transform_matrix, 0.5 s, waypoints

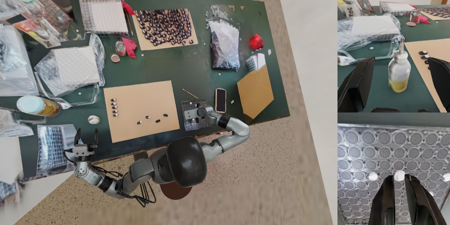R 188 -235 38, 0 -1 -100, 100 -1 0, 11. L 191 341 120, 97 -20 -14, -20 -98 2, 61. Camera 176 168 847, 5 -29 -95, -17 -95 28
right matrix: 0.007 1.000 -0.004 0.188 1.000 -0.007 -0.010 -0.235 -0.010 -0.004 -1.000 0.038; gripper: 0.011
left matrix: 0.140 -0.202 0.969 0.191 -0.014 -0.979 -0.202 0.341 0.990 0.015 -0.140 0.120; gripper: 0.061

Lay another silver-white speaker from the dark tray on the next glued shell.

right matrix: -0.072 0.997 -0.006 0.184 0.997 0.072 -0.006 -0.066 -0.005 -0.006 -1.000 0.046; gripper: 0.006
left gripper: 0.062
